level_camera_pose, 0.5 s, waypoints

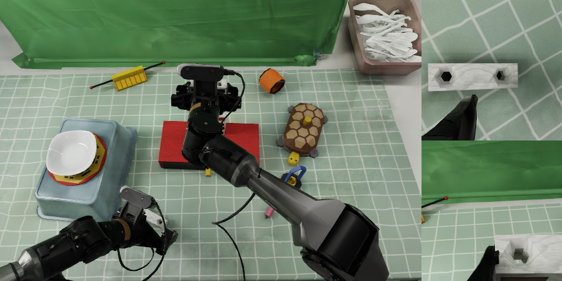R -15 578 425, 4 52 85, 100 1 -5, 82. L -144 762 154, 37 88 29, 87 -22 -45, 99. Camera 848, -1 89 45, 100 2 0
R496644356504552585600501495082 L464690288537588529587478455099

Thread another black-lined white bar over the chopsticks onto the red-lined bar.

R496645357504552586600500496042 L456695294512597523589500454099
